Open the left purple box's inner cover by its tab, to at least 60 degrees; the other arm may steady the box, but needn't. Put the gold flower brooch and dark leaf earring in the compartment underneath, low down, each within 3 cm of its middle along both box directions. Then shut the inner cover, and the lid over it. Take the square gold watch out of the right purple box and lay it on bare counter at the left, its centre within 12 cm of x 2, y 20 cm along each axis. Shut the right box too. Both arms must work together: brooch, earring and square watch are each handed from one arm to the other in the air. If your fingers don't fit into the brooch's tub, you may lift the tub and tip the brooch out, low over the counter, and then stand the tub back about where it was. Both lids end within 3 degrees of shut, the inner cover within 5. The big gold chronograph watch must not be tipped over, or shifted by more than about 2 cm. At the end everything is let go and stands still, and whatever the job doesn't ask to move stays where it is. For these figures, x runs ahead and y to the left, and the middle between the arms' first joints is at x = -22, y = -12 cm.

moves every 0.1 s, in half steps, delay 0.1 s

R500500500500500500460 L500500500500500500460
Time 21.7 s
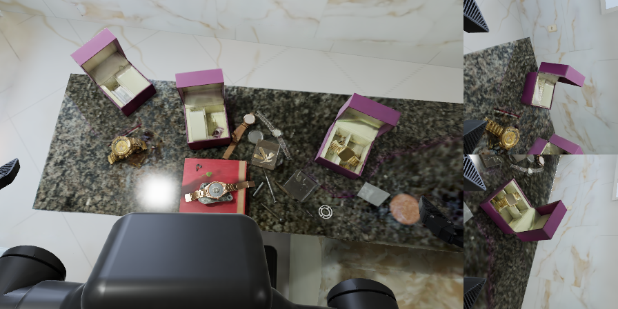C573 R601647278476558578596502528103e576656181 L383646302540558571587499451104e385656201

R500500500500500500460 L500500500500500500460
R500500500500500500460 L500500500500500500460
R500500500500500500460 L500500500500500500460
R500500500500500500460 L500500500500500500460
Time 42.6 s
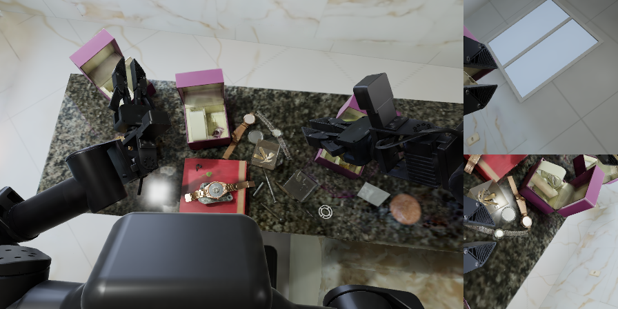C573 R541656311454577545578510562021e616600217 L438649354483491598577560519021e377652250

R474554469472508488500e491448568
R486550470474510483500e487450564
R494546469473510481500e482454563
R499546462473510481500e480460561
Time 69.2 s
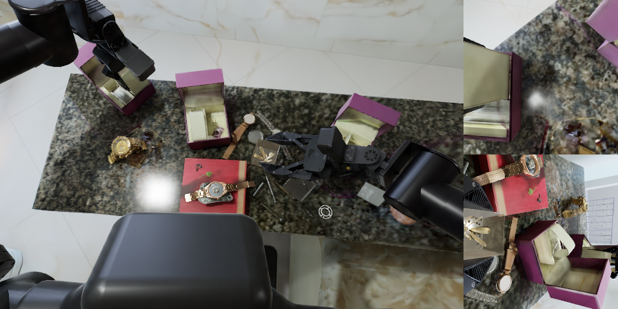C573 R518679305418550527530498595060e615605227 L433682357499600500433500426018e385593290

R502502498500500500494
R502486498500500500494 L500472500
R500470500500500500504 L500444500
R498456502 L499426506
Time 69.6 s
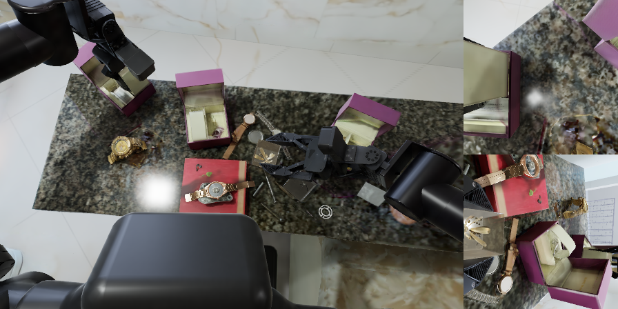C573 R519678305418551526530499595060e615605226 L433679356499600499433498426018e385592290

R497450505 L497424506
R499466504 L497452506
R497482505 L497480506
R498492502 L494498503
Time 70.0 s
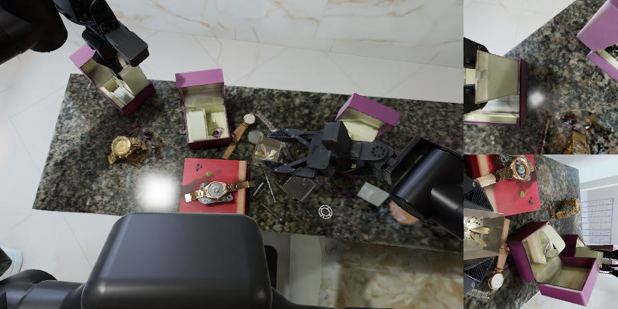C573 R519672305418551527530499595060e616604223 L434668356500600500432499426018e384588288

R498492502 L494498501
R498492502 L496498501
R498494502 L496498501
R498496500 L496498503
R498496500
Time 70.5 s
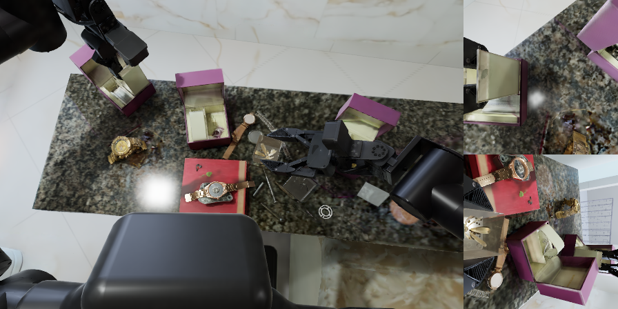C573 R519672305418550527530499595060e616604223 L434668356500600500432499426018e384588288

hold
hold
hold
hold
R504498512504504497500 L500496500500500500538
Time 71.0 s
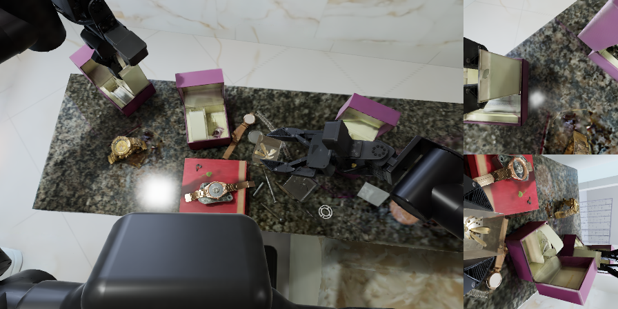C573 R518671305418550527530499595060e616604223 L433668357500600500433500426018e384588288

R509496523509510493500 L500494500500500500538
R512494527513510492500 L500490500502500500528
R510492527513508492500 L500490500500500500511
R507496523509508495500 L500490502
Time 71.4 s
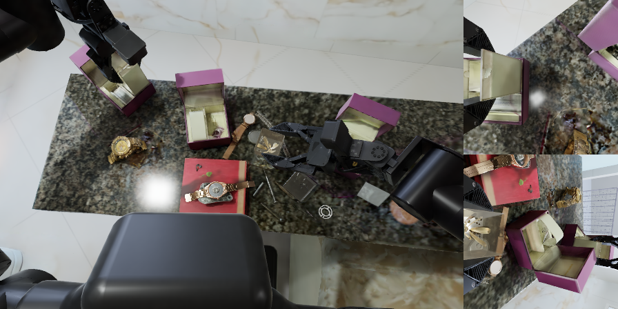C573 R520670310422551535536491593060e616604222 L433667356499600500433499426054e384588288

R507494523511508494500 L503492504
R509496525511510492500 L504490501
R512496527511510492500 L504490501
R510494527513508492500 L504488501
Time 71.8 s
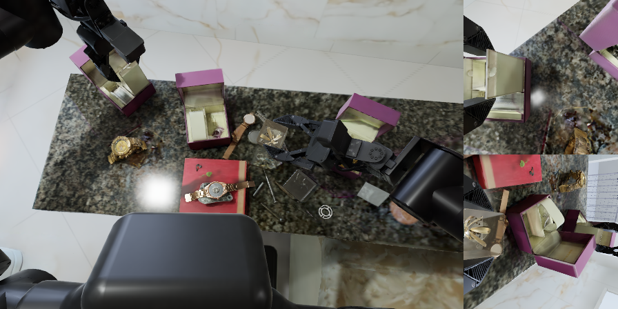C573 R522669315427552544541482589060e616604222 L432665357499600499433499426055e384588288

R509496523511508492500 L502490502
R507496521511508492500 L504490501
R509496525511508490500 L502490502
R510496527511508490500 L502488502
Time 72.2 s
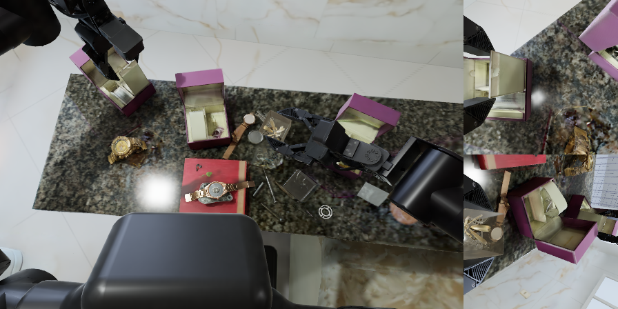C573 R524668320433552553546472584060e616603222 L432663357499600499433499426055e384587288

R508494527513506490500 L502488502
R505498520509504493500 L504490501
R505498520511504488500 L502490502
R509500525512504484500 L502488502
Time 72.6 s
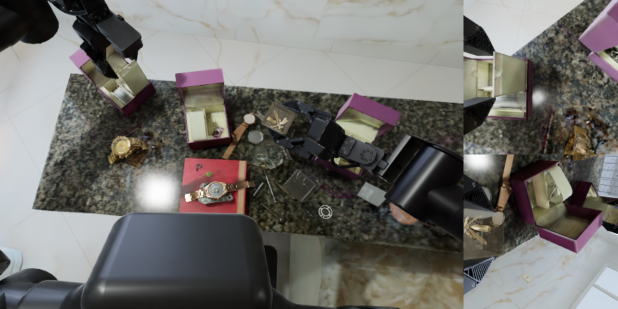C573 R526668326439551560548463580060e616603224 L432662357499600499433499426055e384586288

R508498527512504482500 L502488502
R507500523510504485500 L502488502
R503496522512504486500 L502488502
R507498525514504484500 L502488502
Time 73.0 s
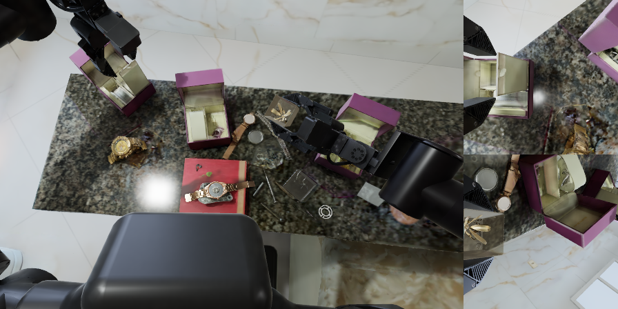C573 R528668331447553567546451574060e615603227 L432660357499600499433499426055e384586287

R507500525514504482500 L502486502
R505500524510504485500 L502488502
R505500522510502485500 L503488504
R508498527512502482500 L502488502
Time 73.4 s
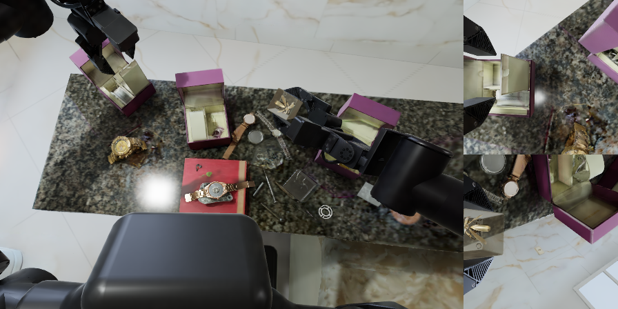C573 R530668336456552573542440568060e615602231 L432658357499600499433499426055e384585287

R508500527512504482500 L504486501
R503498522510502486500 L504488501
R503502520509500481500 L504486501
R509506525513500474500 L504484501
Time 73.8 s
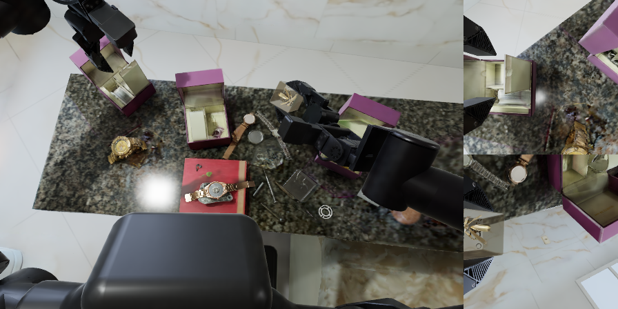C573 R532668341464551578536430562060e613601237 L431655357499600499433499426055e384584287

R503504520511498476500 L505486503
R504510518509496475500 L503484504e504482497
R505510524510494468500 L502482502e504480497
R504510516507496477500 L501484504
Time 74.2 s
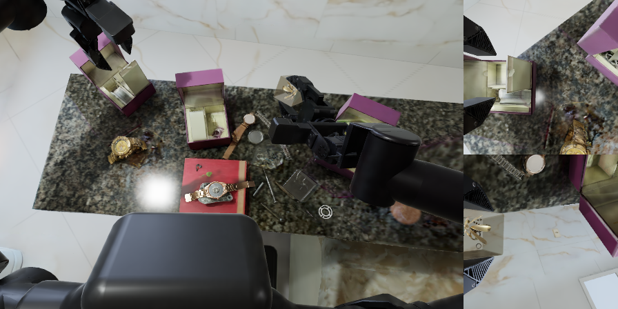C573 R534669346473551582520420557060e611600244 L431653357500600499433499426055e384583287

R504510516507496477500 L502484502
R511514523510494466500 L502482502
R504516518511488462500 L503478504
R504516512509486464500 L503476504
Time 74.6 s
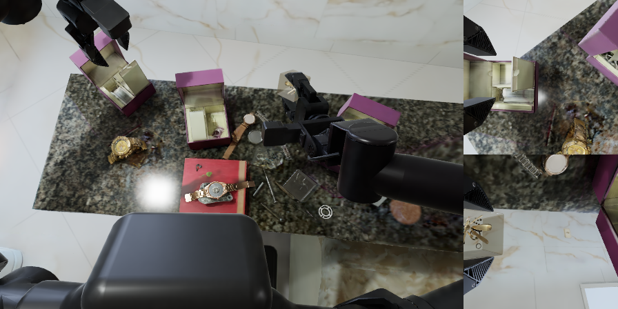C573 R536671350480550584500414551060e608599251 L431650358499600499433499426055e384581287

R503518504507484465500 L503478504
R503516504507482465500 L501478506
R502516500507480465500 L499480506e508480497
R504514501507480465500 L497480508e508478497
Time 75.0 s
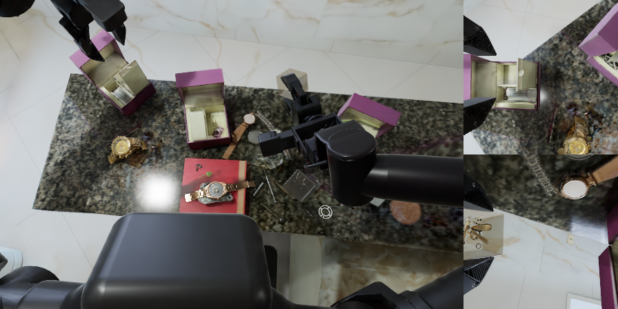C573 R536674351482550585472415544060e604595258 L430646358500600499433499426055e385580287

R506514501507482465500 L492482513
R506512501507482465500 L492484513
R504510499505480465500 L491490511
R504504501507480465500 L491490511
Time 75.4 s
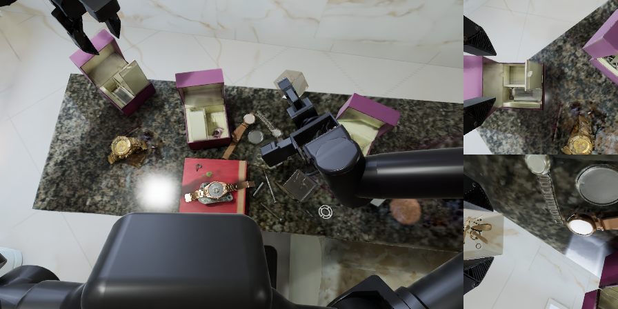C573 R536677350482550585446423534060e598589264 L428642361499600500433499426055e386577287

R505500503509480464500 L491492511
R504502501507480465500 L492494513
R505502503507480465500 L492494513e513488504
R505502503507480465500 L492494513e515486504
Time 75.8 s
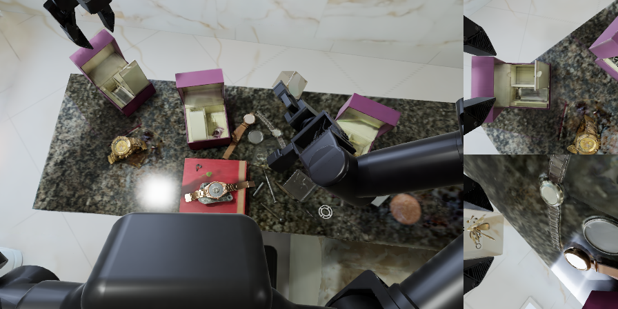C573 R536677350482550585425437521060e590581270 L425641363500600500433499426055e388577288

R504502501508480467500 L488488514
R504500501508482469500 L492490513
R506500503505488477500 L495494509
R504500501503496490500
